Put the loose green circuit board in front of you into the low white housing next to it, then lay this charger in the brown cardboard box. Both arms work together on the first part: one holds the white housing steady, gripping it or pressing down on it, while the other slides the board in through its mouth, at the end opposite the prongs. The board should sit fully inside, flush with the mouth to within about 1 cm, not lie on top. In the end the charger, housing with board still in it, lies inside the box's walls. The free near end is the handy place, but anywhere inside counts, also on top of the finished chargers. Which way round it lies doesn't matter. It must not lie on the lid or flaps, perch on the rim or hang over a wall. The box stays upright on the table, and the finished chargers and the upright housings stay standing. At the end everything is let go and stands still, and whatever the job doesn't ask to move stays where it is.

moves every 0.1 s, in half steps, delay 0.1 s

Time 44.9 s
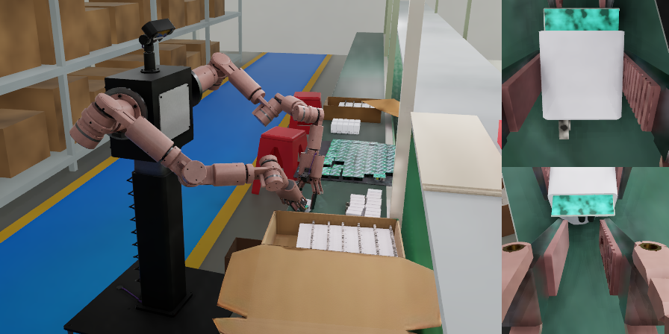C520 R545704703535574558585501448022e456642628 L551706711487597478415500552048e528626785

R508500514
R504498509
R501500503
hold
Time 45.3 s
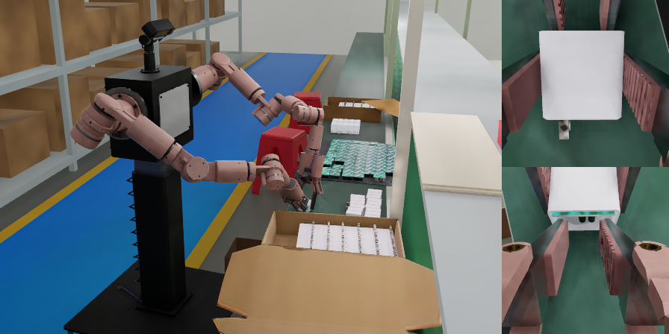C520 R547704705535574558585501448022e457640630 L551706711487597478415500552048e528626785

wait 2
R498500499
R497500494
R494500490 L500502500
R492500489 L500504500
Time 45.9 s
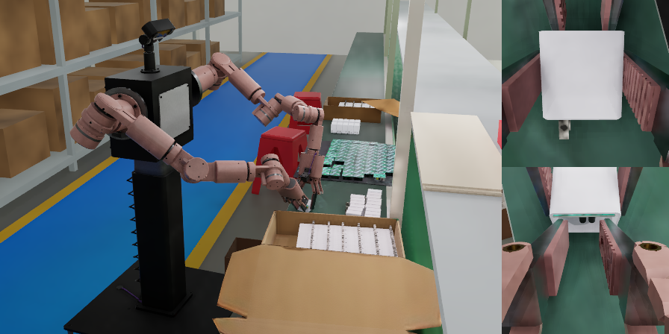C520 R546704705535573558585500448022e457641630 L551706711487597478415500553048e528625785

R495500493500500500521 L500504500502500501506
R500500496500500500521
R501500498500500500540 L500502500500500500514
R498500499500500500529 L500502500498500499508
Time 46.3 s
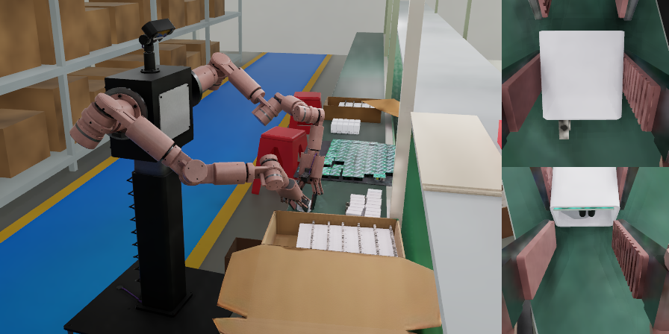C520 R546704704536573558585500448051e456642628 L551706710486597478415500552050e528625784

R498500499500500500518 L500500500500500500505
hold
hold
hold
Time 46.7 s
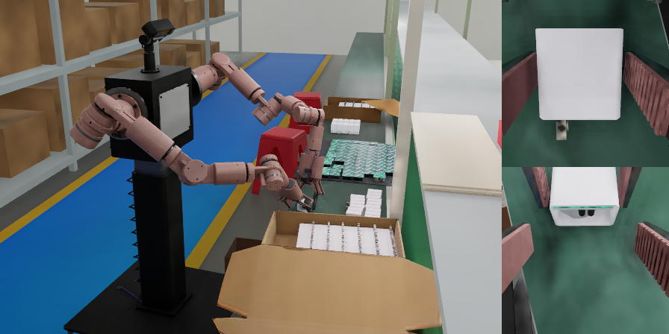C520 R546704703536573558585500448068e456642628 L551707710486597478415500552057e528625784

hold
L503494506500500500510
L508488511500500500510
R502502505 L518468526500500500510
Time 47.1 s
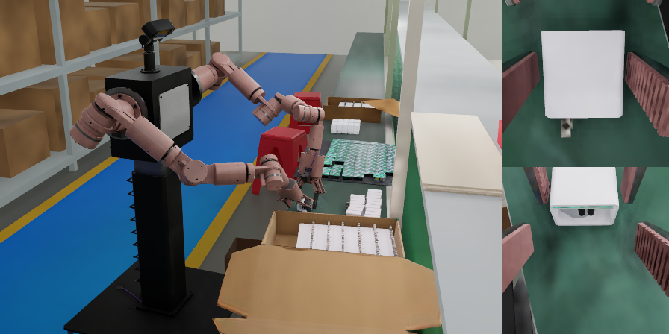C520 R546704703536573558585500448068e457642628 L552705711487597477415500552064e529625786

R505502507 L526450539
R513504518503500499500 L531444544498498499505
R519504531 L529444543
R519504536504500497500 L522462530e509492516
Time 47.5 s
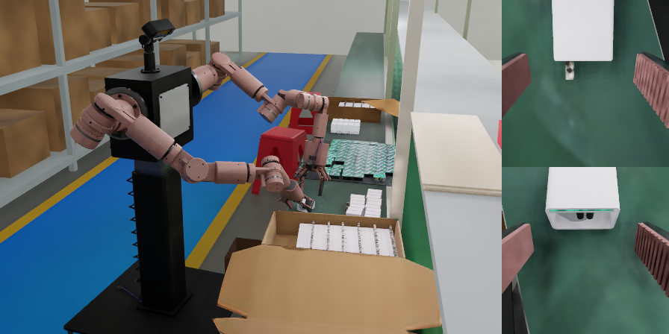C520 R547705705535573558585500448068e457640631 L556696719487596477415500552069e533623792

R519502536 L515476518e503496504
R512504527503502499500 L503488506
R507500520 L502496501
R504500509
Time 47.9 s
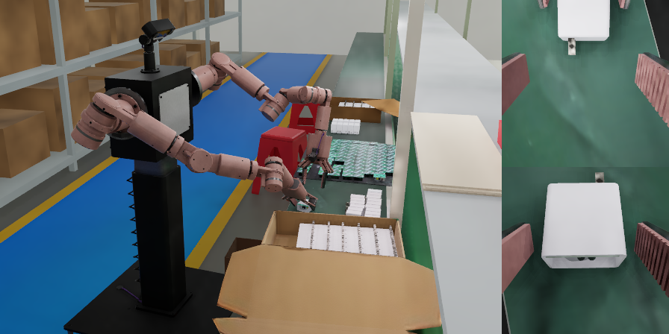C520 R551706712537571559585500447068e460634639 L558691722486596477414500552070e534622794

R503498504
hold
hold
hold
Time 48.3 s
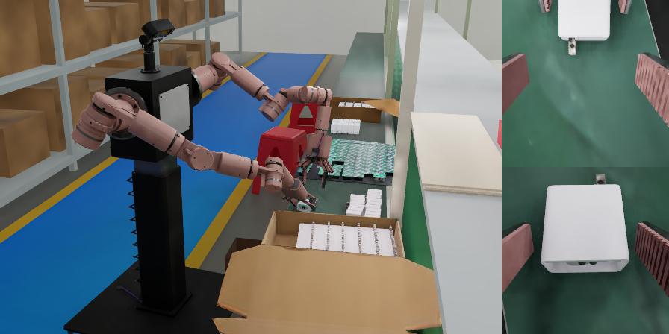C520 R551706712537571560585500447068e460633640 L558691722487596477414500552070e534622794

hold
R500500500502498501470
R500500500502498501470
R499498502500502500479e497508496
R498500499500500500491e496510495
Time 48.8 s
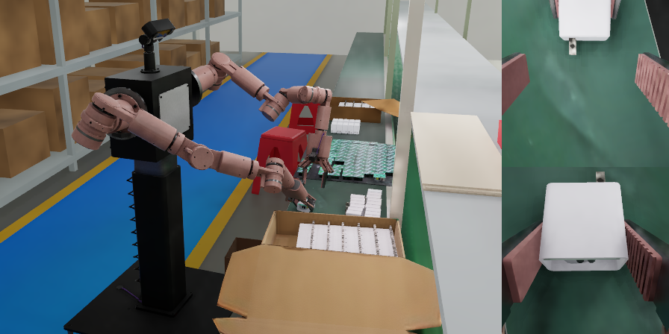C520 R551706713536571560585501447048e461632641 L558691722487596477414500552070e534622794

R499502497500498500491
R502498501502500501491
R498484495497504501490
R496468491496510503490
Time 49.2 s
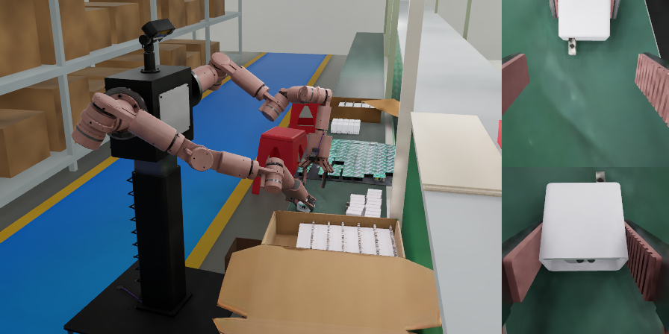C520 R551704713537571559584501446048e460633638 L558691722487596477414500552070e534622794

R493438476492516502490
R492414461490524506490
R490414442487528507490
R487422429488532509490
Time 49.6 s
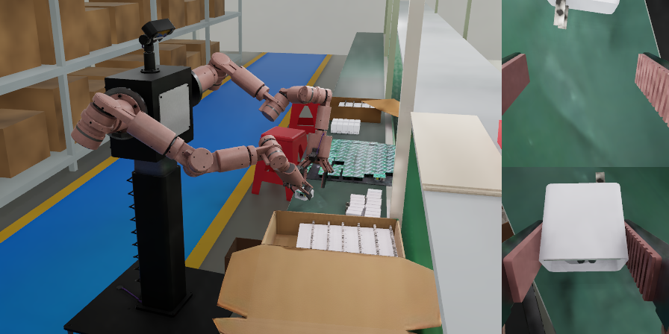C520 R548689706542577548573503432048e460635629 L558691722487596477414500552070e534622794

R483430418488536509490
R483432411488536509490
R479446402489538512490
R477460396490540515490
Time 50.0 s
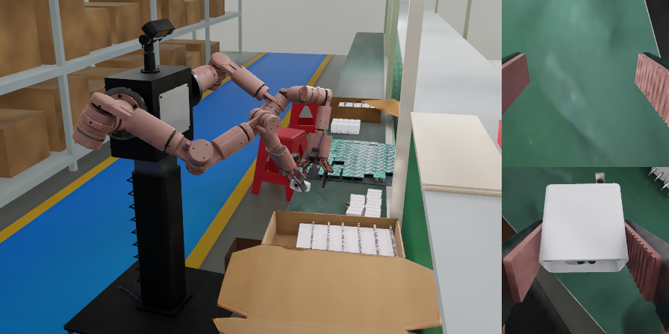C520 R543678691544584532554504416048e462630621 L558691722487596477414500552070e534622794

R474474393491540516490
R474480390492540514490
R471490386494540515490
R470496388496540516490
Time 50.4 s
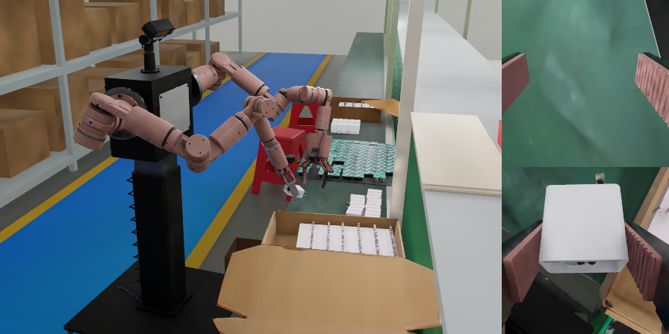C520 R535674668539591514527503404048e463626614 L558691722487596477414500552070e534622794

R471506391496540516490
R471512391498538517490
R476510410500532513490
R481508426499526511490e491512479
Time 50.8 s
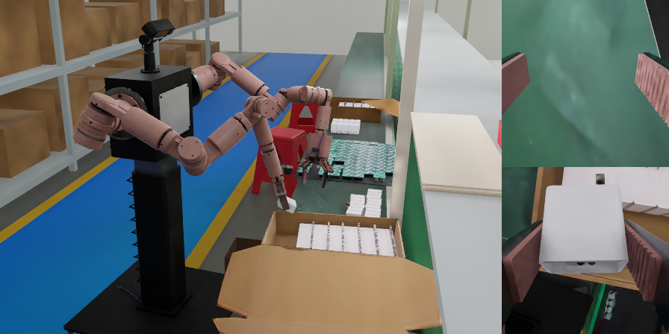C520 R527677643528596501496502400048e462626606 L558691722487596477414500552070e534622794

R489506449499518506490e494512490
R495502468501512503490
R500498484
R504496493
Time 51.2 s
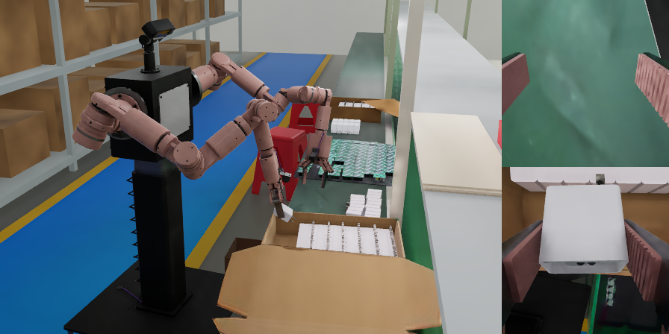C520 R525678637524597498487501401048e461627604 L558691722487596477414500552070e534622794

R505496496
R505498496
R504498497
hold
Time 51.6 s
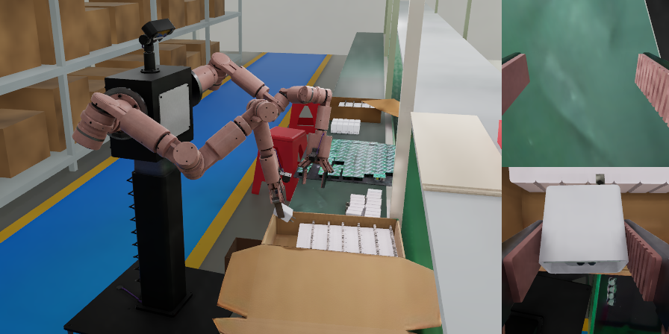C520 R525678636524597498487502401048e461627603 L558691722487596477414500552070e534622794

hold
hold
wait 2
R500506500
R498512499
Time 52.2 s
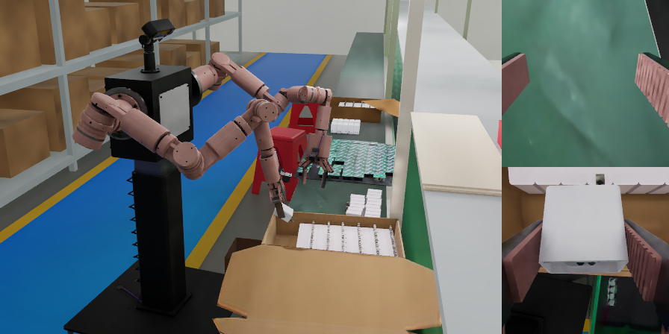C520 R525678636524597498486502401048e460627603 L558691722487596477414500552070e534622794

R498532499
R498552499
R497566501
R499570502
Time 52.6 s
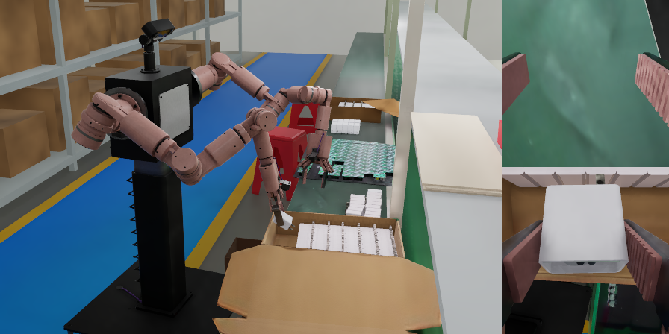C520 R525688636524597498486502401048e458632603 L558691722487596477414500552070e534622794

R497562501
R496550500
R498534499
R498524499
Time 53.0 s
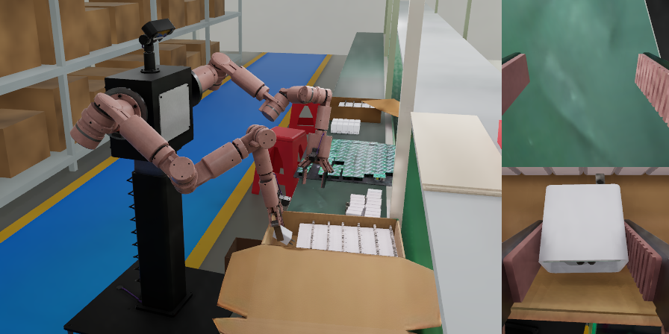C520 R524698635524597498486501401048e455637603 L558691722487596477414500552070e534622794

R500514500
R499508502
hold
hold
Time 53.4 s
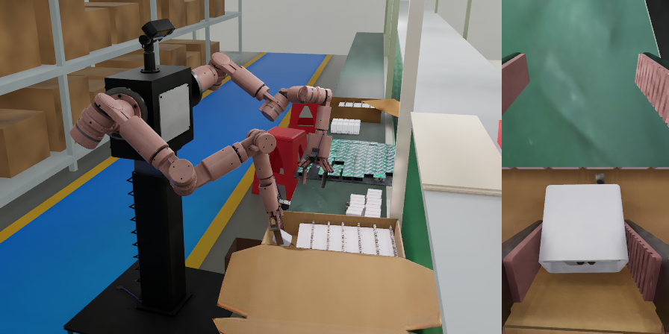C520 R524700635524597498486501401048e455639603 L558691722487596477414500552070e534622794

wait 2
R500500500500500500515
R500500500500500500515
R500500500500500500512
hold
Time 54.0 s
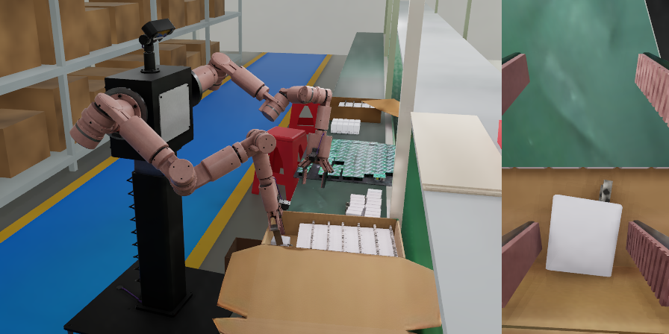C520 R524700635524597498486501401061e455639603 L558691722487596477414500552070e534622794

hold
hold
hold
R500478500
R500456500500500504500
